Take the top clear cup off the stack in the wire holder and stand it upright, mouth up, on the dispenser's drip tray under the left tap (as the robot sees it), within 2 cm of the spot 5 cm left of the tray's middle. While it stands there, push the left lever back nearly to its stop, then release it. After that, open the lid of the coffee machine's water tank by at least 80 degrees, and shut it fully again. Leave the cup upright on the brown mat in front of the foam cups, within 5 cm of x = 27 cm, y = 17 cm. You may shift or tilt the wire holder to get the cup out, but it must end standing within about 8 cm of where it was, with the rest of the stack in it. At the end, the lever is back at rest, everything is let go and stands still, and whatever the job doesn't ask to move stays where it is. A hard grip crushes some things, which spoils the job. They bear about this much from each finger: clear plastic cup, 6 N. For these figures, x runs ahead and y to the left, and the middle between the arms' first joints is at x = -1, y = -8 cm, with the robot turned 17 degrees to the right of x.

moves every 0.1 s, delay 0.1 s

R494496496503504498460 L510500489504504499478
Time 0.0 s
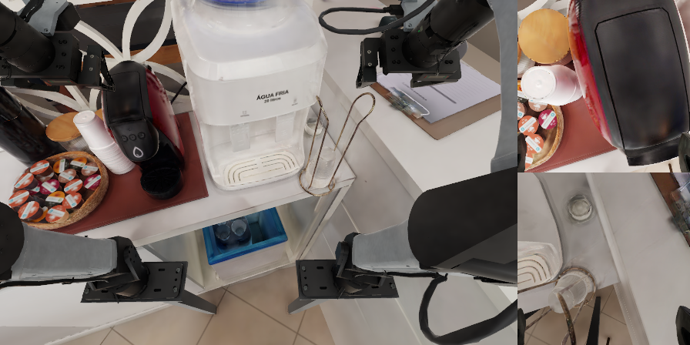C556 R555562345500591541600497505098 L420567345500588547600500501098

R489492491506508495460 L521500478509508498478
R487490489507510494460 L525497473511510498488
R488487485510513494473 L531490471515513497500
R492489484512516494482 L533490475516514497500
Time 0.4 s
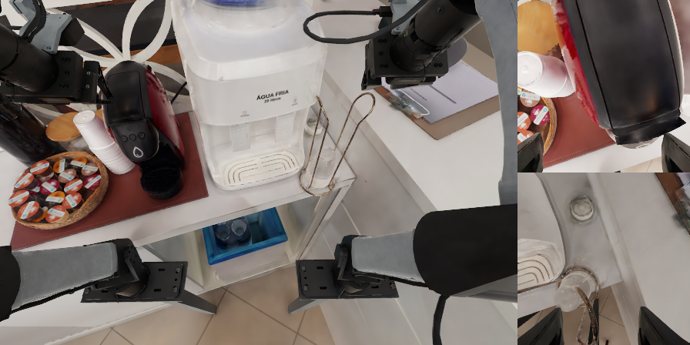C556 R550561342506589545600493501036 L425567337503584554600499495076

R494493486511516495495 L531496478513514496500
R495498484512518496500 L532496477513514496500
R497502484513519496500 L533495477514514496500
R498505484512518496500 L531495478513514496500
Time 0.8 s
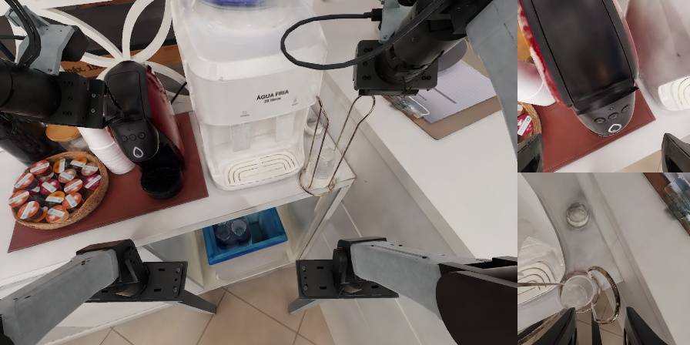C556 R544562336515584552599488491032 L435568328513577563598499482076

R500508483515520496500 L533494478514515495500
R502512482517522496500 L535494478515515493500
R505509487515519497500 L529497486510512494500
R508509490518520497500 L527496489510512492500
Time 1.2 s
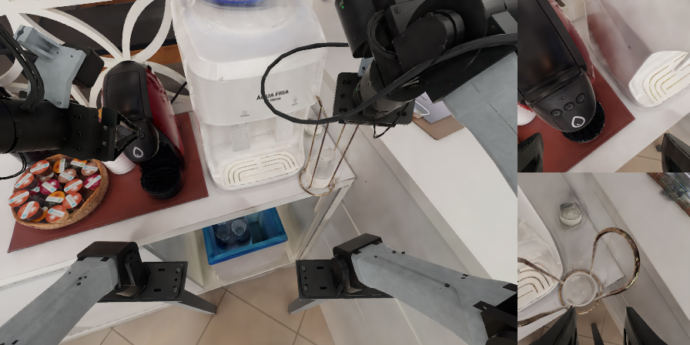C556 R540569329524578557597485480032 L446568318527567569593499464076

R509511492521521496500 L528495493511512492500
R505519492523519495500 L534499490513516490500
R505518495526519495500 L538496488515518489500
R506512500527518496500 L532493492515514489500
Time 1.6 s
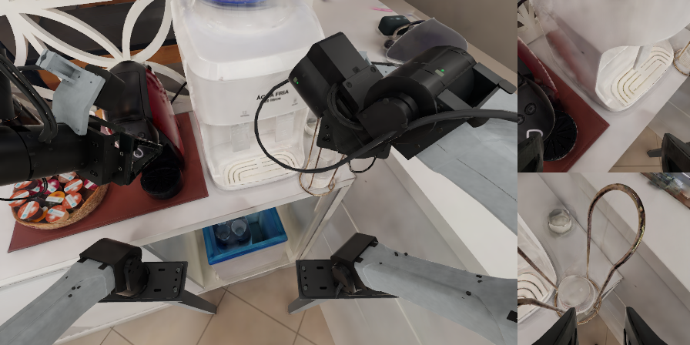C556 R539578326536568564593483466032 L456570313545558568584497446076

R505506502527515497500 L528490495513511490500
R505500503525512498500 L522489499512507490500
R505496503520509499500 L512488503509502492500
R506492503514507499500 L509488503508501493500
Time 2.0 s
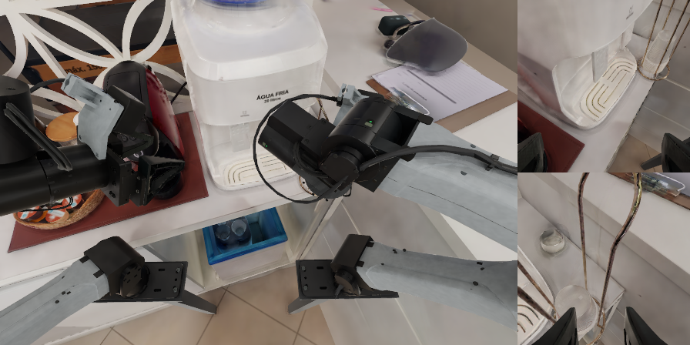C556 R538583326544554572588489455032 L465571310559549564574498433076

R506490502510505499500 L509488502507502493500
R506492501507503497500 L511491500507503494500
R505493500505502497500 L510492499506503494500
R505494500504501496500 L509491499506503494500
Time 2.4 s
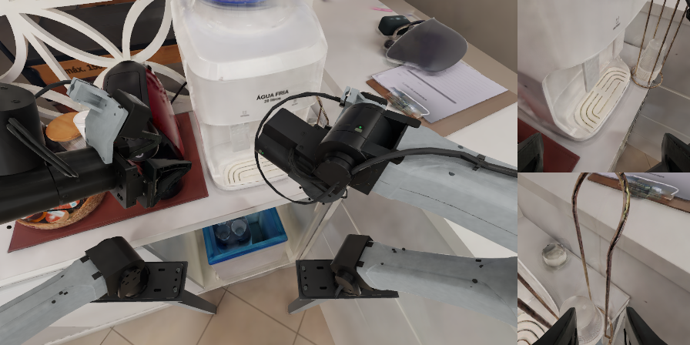C556 R538581326545550574587494451032 L468570309563545563571499430076

R504496500502500496500 L507491500506502494500
R504498499501500496500 L508491499506502494500
R503499499 L507491499505502494500
R502499499 L504491501504500495500
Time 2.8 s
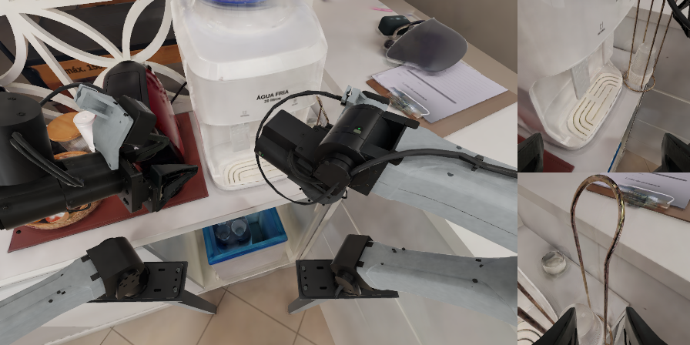C556 R539580327547547575586493450032 L471570308567541562568500426076

L501490503503499496500
L500491503503499496500
L500492502502499496500
L500492502502499497500
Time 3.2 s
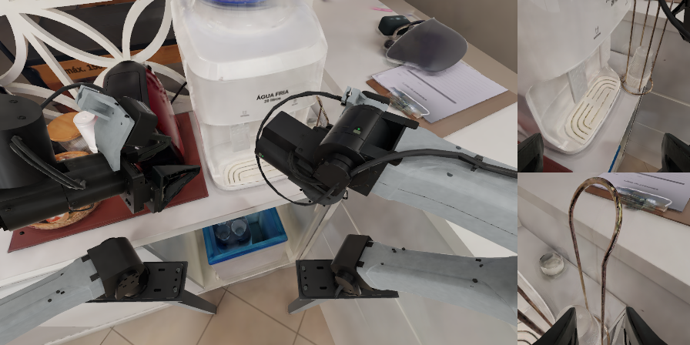C556 R540580326547546575586492450032 L471570309567539563569500427076

L501494500502500497500
L501495500
L500497500
hold
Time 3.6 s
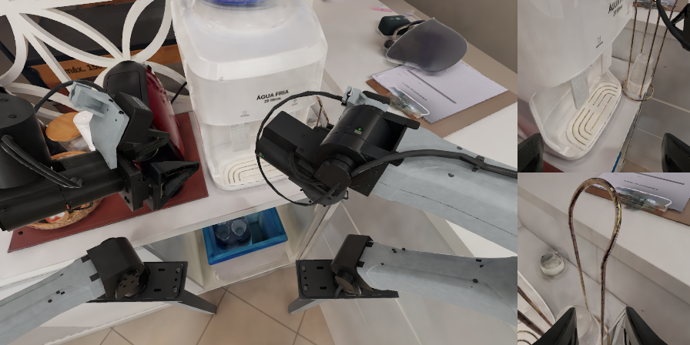C556 R540580326547546575586493450032 L471568309568536564569500427076

hold
hold
hold
hold
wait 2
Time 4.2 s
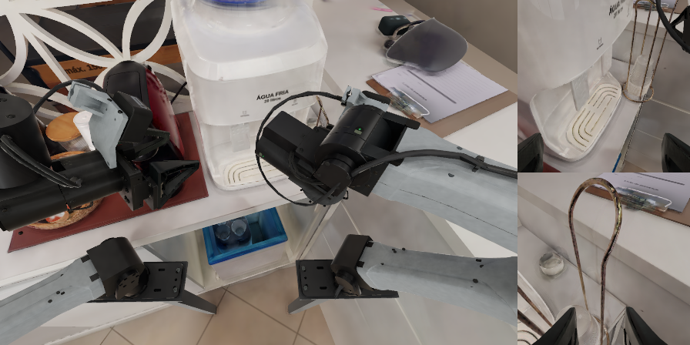C556 R540580326547546575586492450032 L471568309568536564569500427076

hold
R505504508499499501500
R509508515
R509509517500498501500
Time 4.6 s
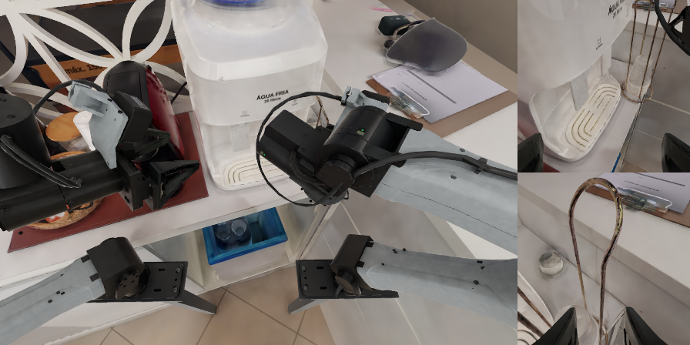C556 R543581327549547574586491449032 L471568309568536564569499427076

R502507519500495501500
R496506520500494501500
R496505520500494501500
R496504518501495502500
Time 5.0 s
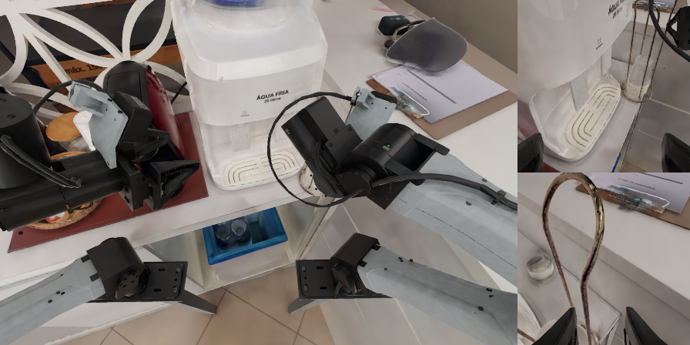C556 R546584331549547574586490450032 L471568309568536564569499427076

R495501514501495502500
R495500513502496503500
R496501513502497503500
R498503512502498503500
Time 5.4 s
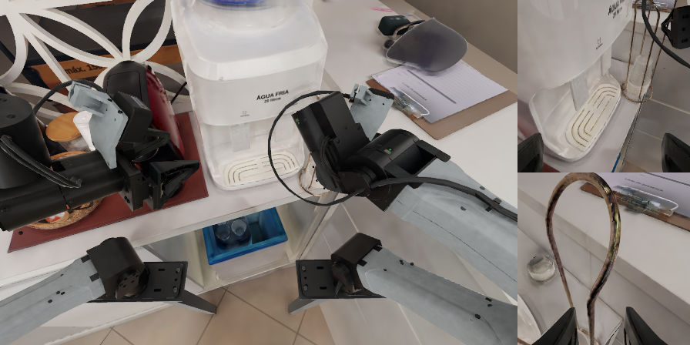C556 R546585334547547574587489452032 L471568309568536564569499427076

R498503513502498503500
R497501511502497503500
R496500509503497504500
R495499507503498504500
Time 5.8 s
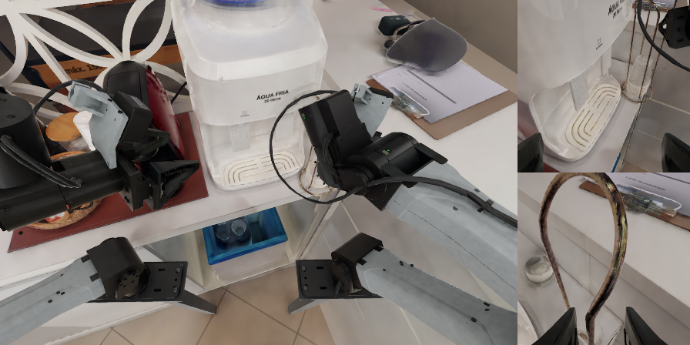C556 R547586335547548574587488453032 L471568309568536564569499427076

R495499506503498503500
R495499505502499503500
R496499505502499503500
R497499504502499503500
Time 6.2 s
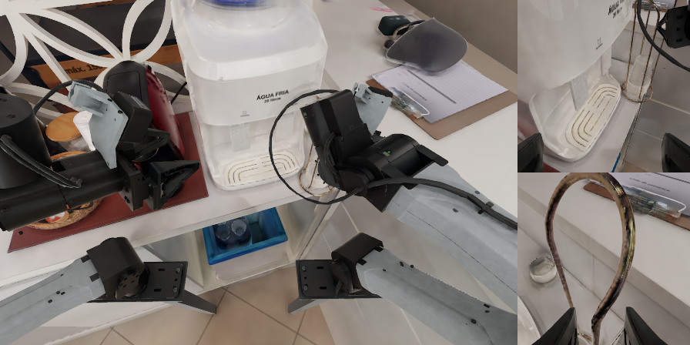C556 R546586336545548575588490454032 L471568309568536564569499427076

R498499503
R499501502
R499501500
hold
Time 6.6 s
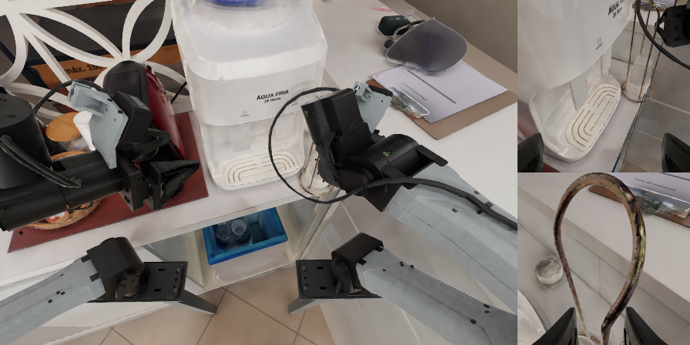C556 R546586337544548576589493454032 L471568309568536564569499427076

R500500499500501499468
R501500499500501500468
R501500499500501499488
hold
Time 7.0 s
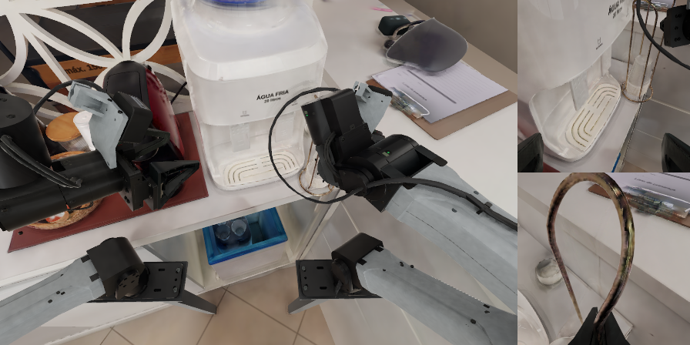C556 R546586337544547576588493454004 L471568309568536564569499427076

hold
hold
R502497500500500500497
R502493501500499499497
R506493505500492499497
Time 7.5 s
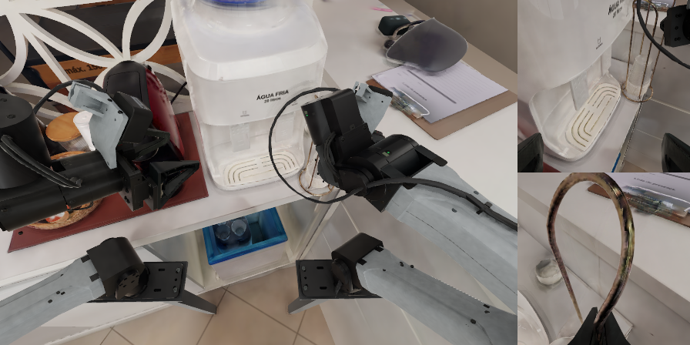C556 R546586337544547576588493454004 L471568309568536564569499427076

R508493510500485499497
R510494514500478499497
R503494520500471499497
R496494525501465499497
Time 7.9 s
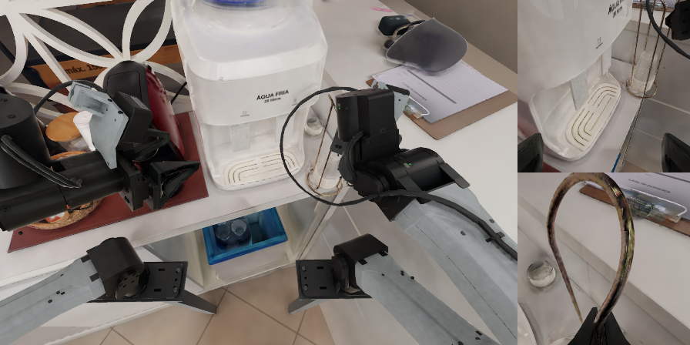C556 R554586337538549578591494459004 L471568309568536564569499427076

R490492528503461499497
R486492528503458499497
R483492527504457499497
R482492526504457499497
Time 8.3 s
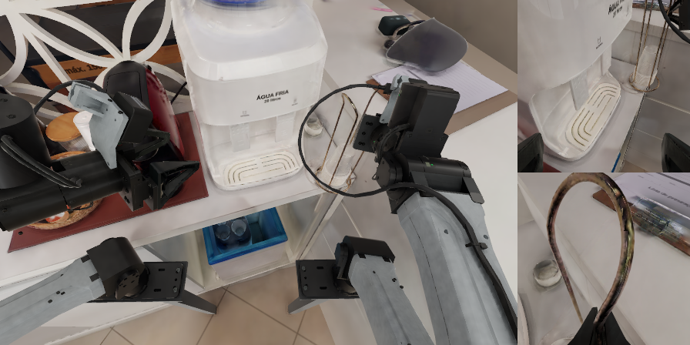C556 R560585343519550584598495481004 L471568309568536564569499427076

R481492523504457499497
R481492521504458499497
R482492517504461500497
R482492511504468500497
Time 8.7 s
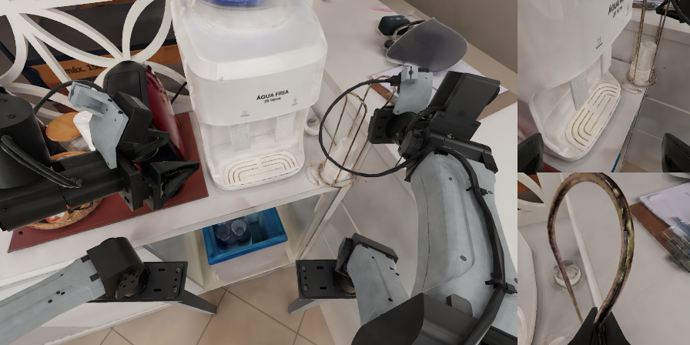C556 R562585350492551586599496512004 L471568309568536564569499427076

R483493507504472500497
R486496504504476500497
R490496505503478501497
R492496504503482501497
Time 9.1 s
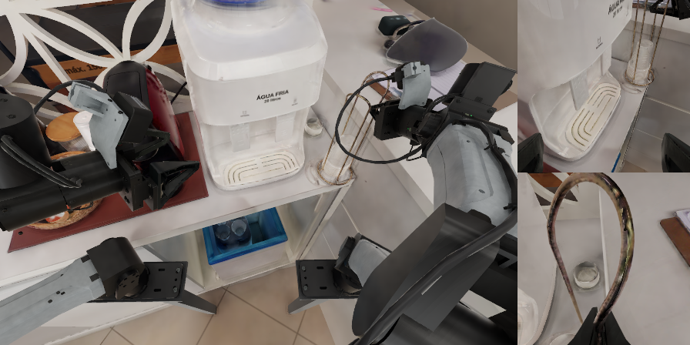C556 R561586353474549583595497532004 L471568309568536564569499427076

R492498501502486500497
R492501499502489500497
R494501499502492500497
R495501499502494501497
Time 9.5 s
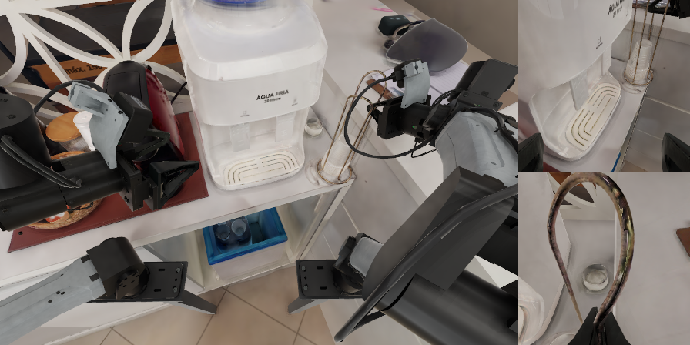C556 R560586353467548581591496540004 L471568309568536564569499427076

R497501499501496501497
R497501499500497501497
R497501499500497501497
R497501499500497501497
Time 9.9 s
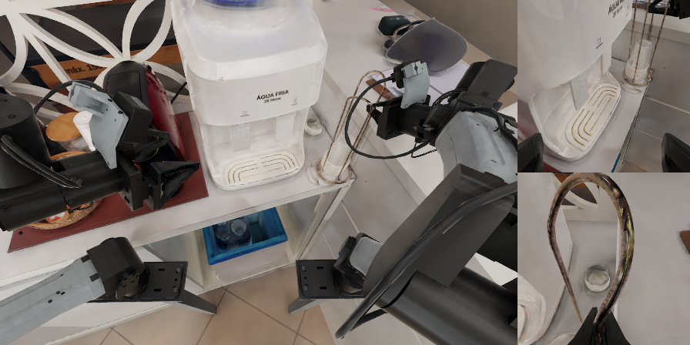C556 R560586353466548581591495541004 L471568309568536564569499427076

R498501499500497501497
R498501499
hold
hold
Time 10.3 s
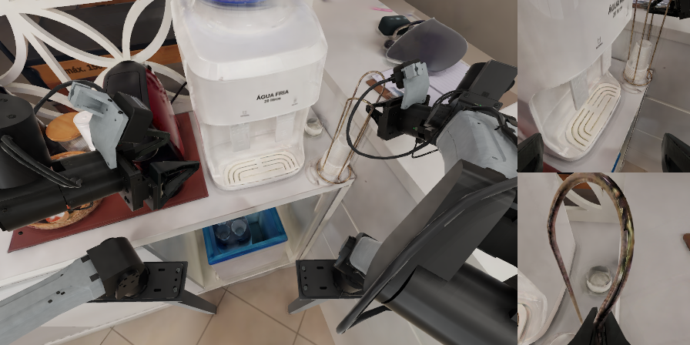C556 R560586353464547580590495544004 L471568309568536564569499427076

R499501500499500501525
R499501500499500501525
R500500500500500501518
R501495501
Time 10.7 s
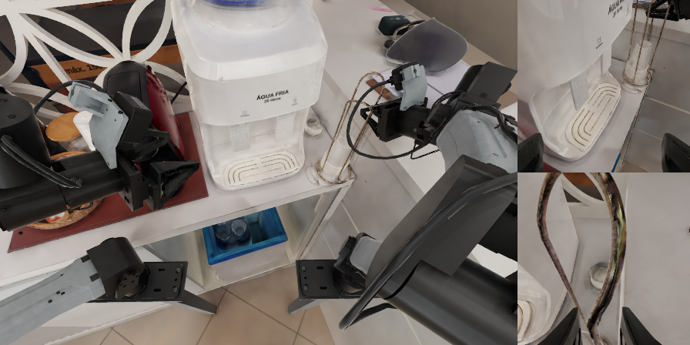C556 R559587353462549579590498544027 L471568309568536564569499427076

R501494501503500499500
R501494501503500498500
R504490493503500498500
R508486485503500498500
R510481475
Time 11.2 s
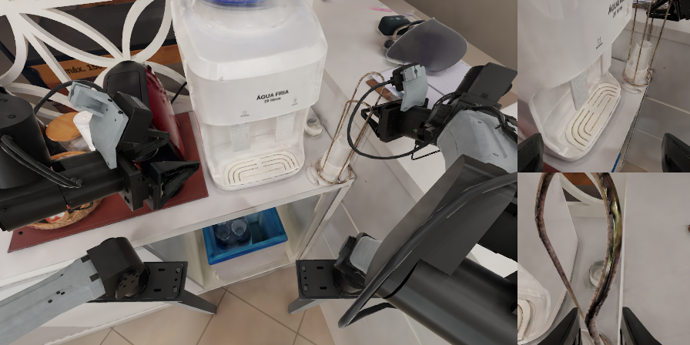C556 R561587351465549580591497542027 L471568309568536564569499427076

R509478470
R501486470499503499500
R493496471497508499500
R488504473495513498500
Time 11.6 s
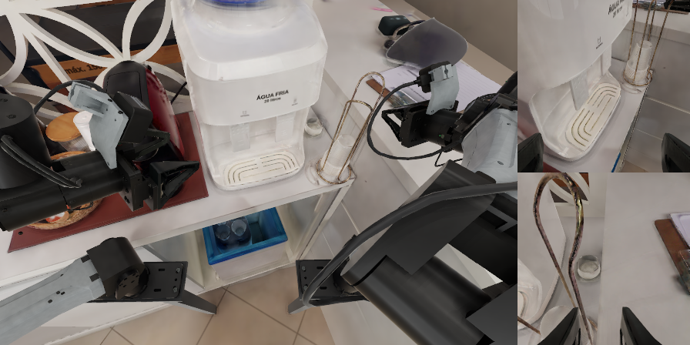C556 R566581343471548583593493537027 L471568309568536564569499427076

R492512474493518499500
R497520477492522500500
R498524479492524501500
R495528481494525501500
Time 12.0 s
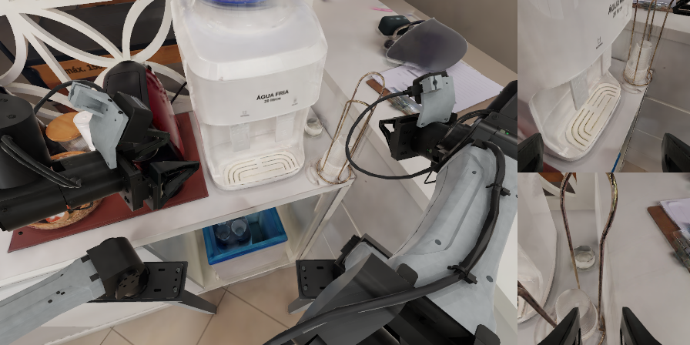C556 R561583335488552584597490521027 L471568309568536564569499427076

R494528482496527499500
R492533487499527500500
R494535491502529502500
R503527495503527502500
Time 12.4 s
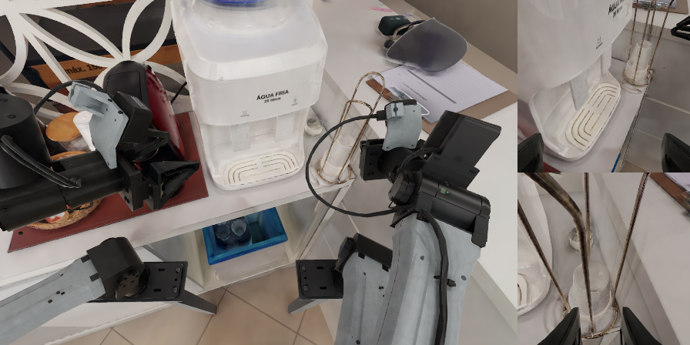C556 R551593330501553585599487507027 L471568309568536564569499427076

R507526502504530503500
R510522507506532503500
R507519508507528502500
R511513510510532501500
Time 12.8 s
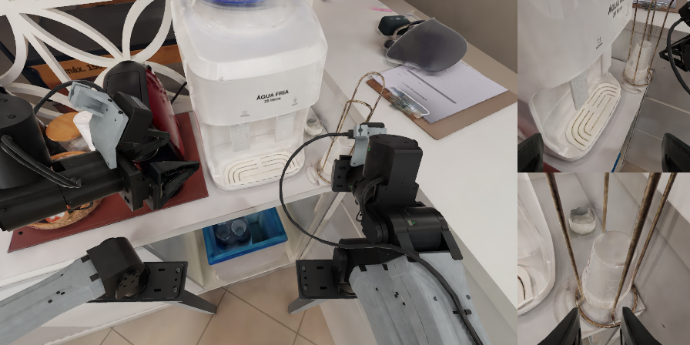C556 R544605330510556582599489495027 L471568309568536564569499427076

R514507513512533500500
R510503512513528500500
R511498512515527500500
R511493511517525500500
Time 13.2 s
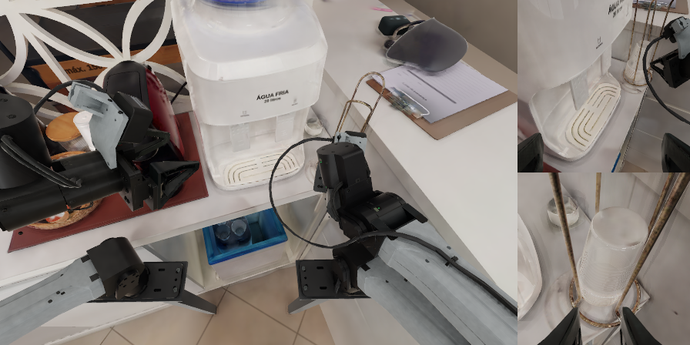C556 R545611334531552579595487471027 L471568309568536564569499427076

R507493511516522499500
R506494507514518500500
R506493505515516500500
R505494504515514499500
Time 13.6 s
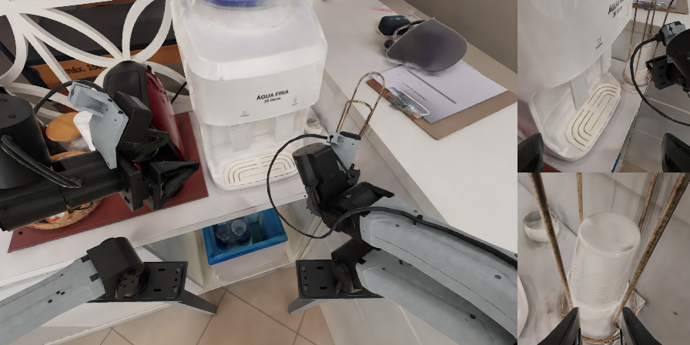C556 R544612336542547577590486459027 L471568309568536564569499427076

R504496504514513498500
R503498503513513498500
R503496502512512498500
R504494501510509499500
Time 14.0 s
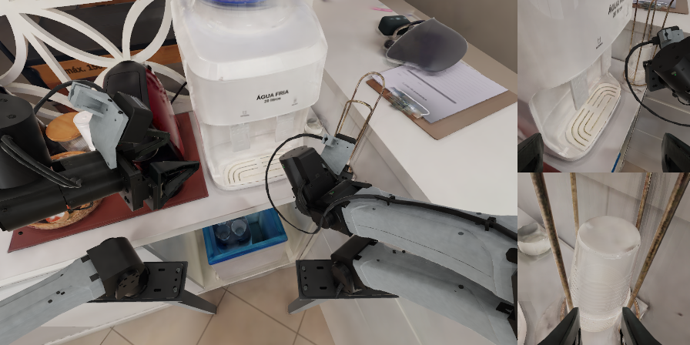C556 R543615338550541576586487451027 L471568309568536564569499427076

R505490500510507500500
R505490500508505500500
R504493499506504499500
R504494498504504498500
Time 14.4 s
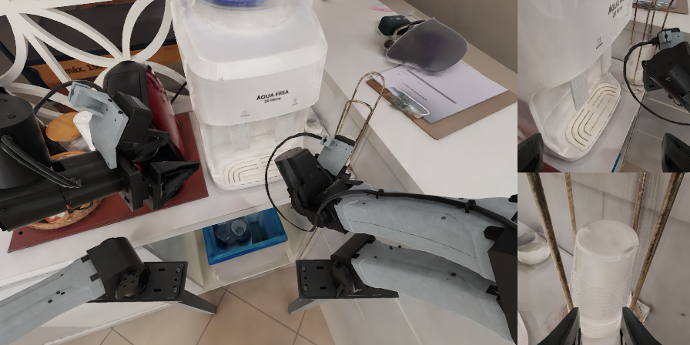C556 R543613339552537577584491447027 L471568309568536564569499427076

R504496497503503498500
R503499498
R502501498
R501502499
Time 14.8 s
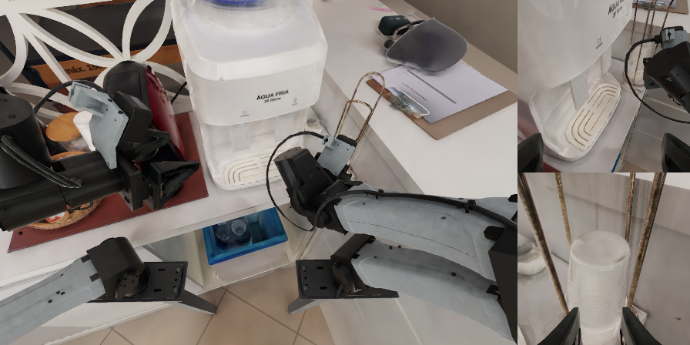C556 R544612338555534577583492444027 L471568309568536564569499427076

R500502499
hold
hold
hold
R500501500499500500540
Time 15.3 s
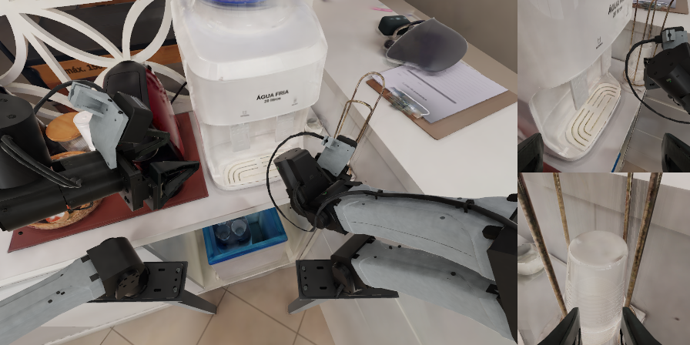C556 R544612338555534577583492445027 L471568309568536564569499427076

R500501500499500500540
R500501500499500500531
R500501500499500500511
R500500500499500500506
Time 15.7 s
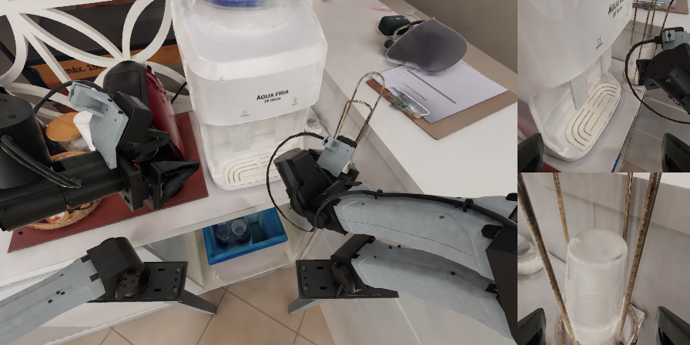C556 R545612338555534576583491444077 L471568309568536564569499427076

hold
hold
R499499501
R500501504501500501500
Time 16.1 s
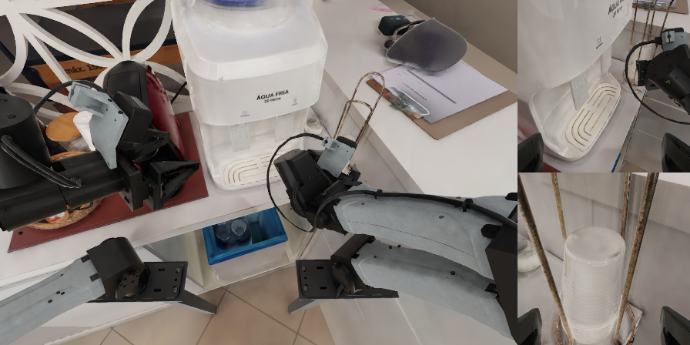C556 R545613338555535576583490444077 L471568309568536564569499427076

R501503506502500500500
R502505507
R503507507503500499500
R503507507503500499500
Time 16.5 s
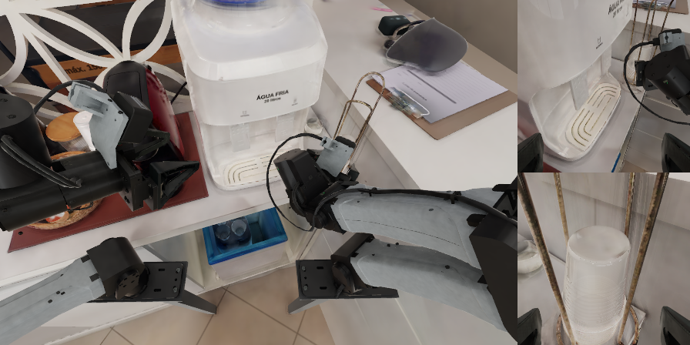C556 R545614339556533576582490444077 L471568309568536564569499427076

R503506508504500500500
R503503508504500500500
R503503508505499500500
R502503508504499500500
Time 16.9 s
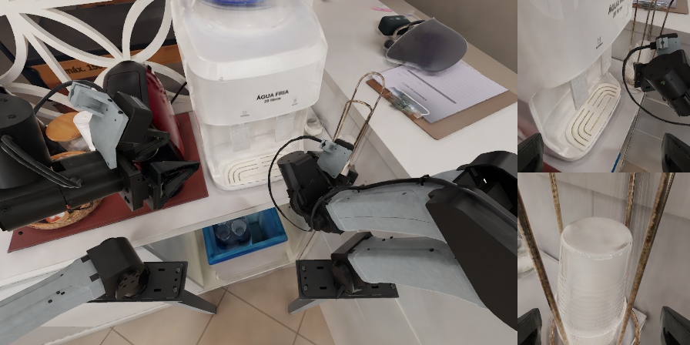C556 R546617341557531576582489443077 L471568309568536564569499427076

R502503508504499500500
R502501509505499501500
R502501508505499501500
R503501508504499501500
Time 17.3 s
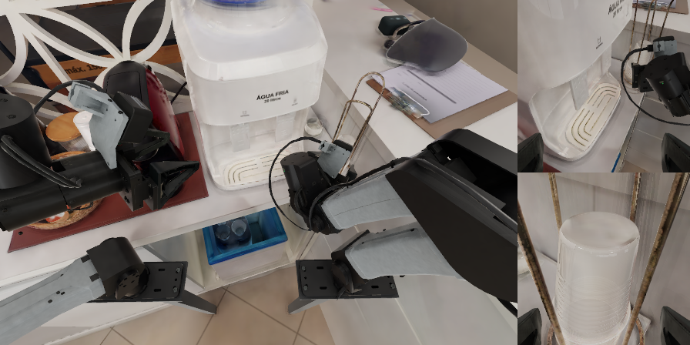C556 R547619342558529576581489443077 L471568309568536564569499427076

R503500508505499501500
R504500509504499501500
R505500509504499500500
R505498510504498501500
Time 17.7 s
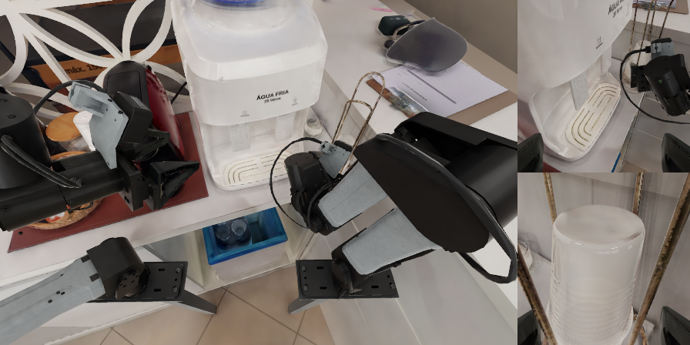C556 R549621345559528576581489442077 L471568309568536564569499427076

R504498510504498501500
R503497509504498501500
R503498509504498500500
R503498509503498500500
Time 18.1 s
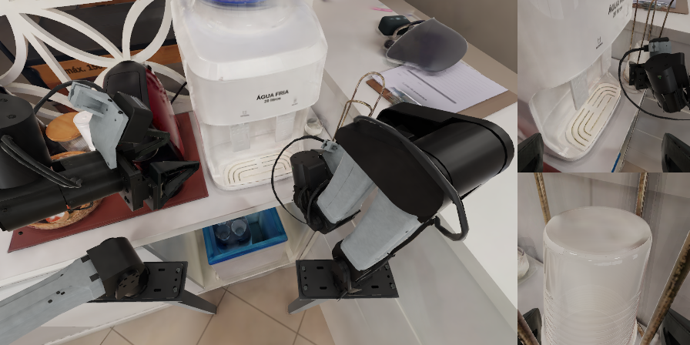C556 R550622347559527576580490442077 L471568309568536564569499427076

R504498508503498500500
R501495507504498501500
R500495505503498501500
R499495504503498501500
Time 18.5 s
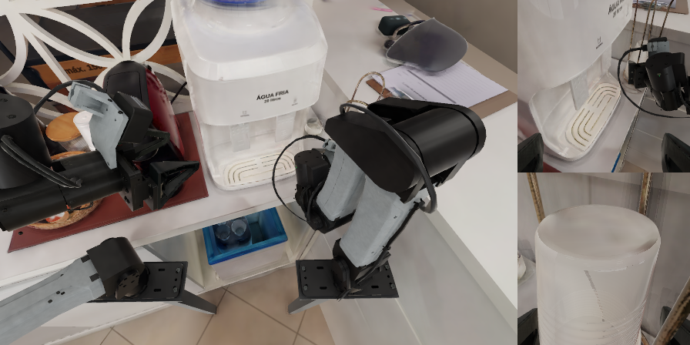C556 R551622348559526577581490442077 L471568309568536564569499427076

R500496503
R500496503
R500497502
hold
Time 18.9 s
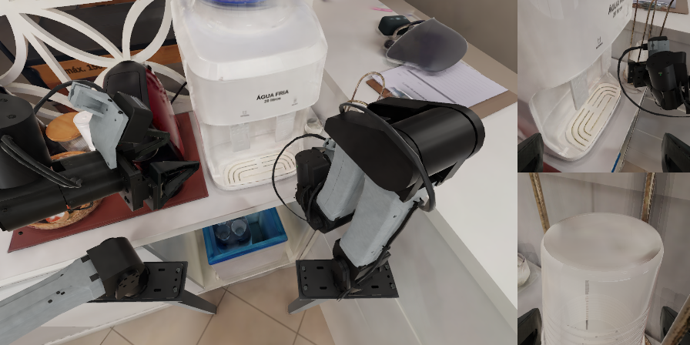C556 R551621349558525578581492442077 L471568309568536564569499427076

hold
hold
hold
R501501498
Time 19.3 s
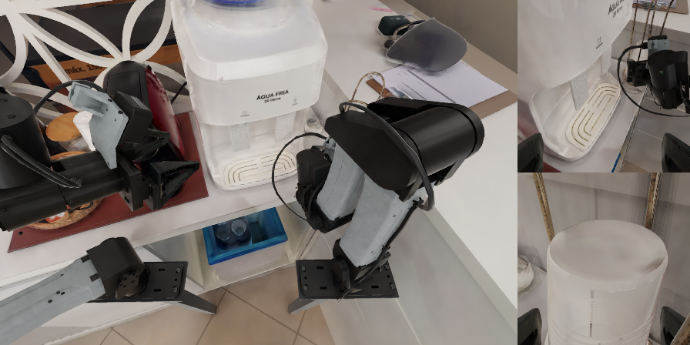C556 R551621349557525578582492443077 L471568309568536564569499427076

R501501499
hold
hold
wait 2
R500500500500500500483
